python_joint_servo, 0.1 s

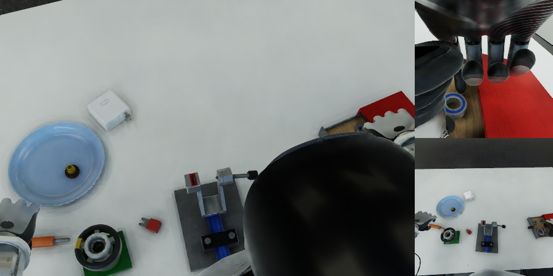R joints 16 -61 9 -13 -51 17 25, 241 -307 29, -2 -8 -100, -99 15 1, 31, tips -6 -69 136, -7 -113 134, 5 -76 88, 19 -80 85, 30 -85 75. L joints 18 53 13 -7 58 -19 -26, 247 315 50, 3 19 -98, 98 -19 0, 24, tips -2 78 134, -4 115 134, 7 79 84, 22 81 85, 36 82 77. Camera -32 94 714, 48 -14 -86, -27 -96 0
right.servo_j([0.273, -1.061, 0.165, -0.231, -0.884, 0.293, 0.439])
right.gripper.move(0.031)
right.move_thumb(-0.006, -0.069, 0.136)
right.move_index(-0.007, -0.113, 0.134)
right.move_middle(0.005, -0.076, 0.088)
right.move_ring(0.019, -0.080, 0.085)
right.move_little(0.030, -0.085, 0.075)
left.servo_j([0.309, 0.918, 0.223, -0.114, 1.011, -0.325, -0.450])
left.gripper.move(0.024)
left.move_thumb(-0.002, 0.078, 0.134)
left.move_index(-0.004, 0.115, 0.134)
left.move_middle(0.007, 0.079, 0.084)
left.move_ring(0.022, 0.081, 0.085)
left.move_little(0.036, 0.082, 0.077)

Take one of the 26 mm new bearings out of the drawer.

right.servo_j([0.264, -1.053, 0.176, -0.213, -0.891, 0.286, 0.426])
right.gripper.move(0.035)
right.move_thumb(-0.006, -0.070, 0.136)
left.gripper.move(0.028)
